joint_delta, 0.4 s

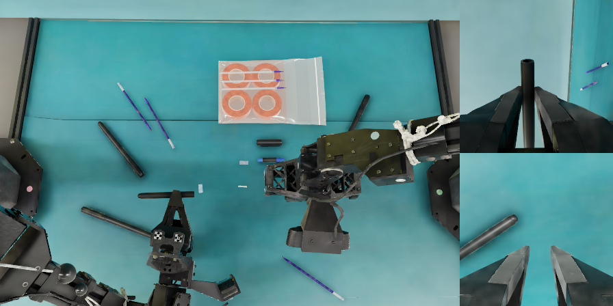R joints 0 7 30 4 52 -92, -8 -121 52, -4 3 -100, 2 100 3, 16. L joints -34 40 13 69 106 -53, -30 93 105, 99 -12 1, 2 3 -100, 8. Camera -167 7 801, 30 0 -95, 1 -100 0

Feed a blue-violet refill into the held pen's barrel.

R699507501482510296501 L499500500500500500492
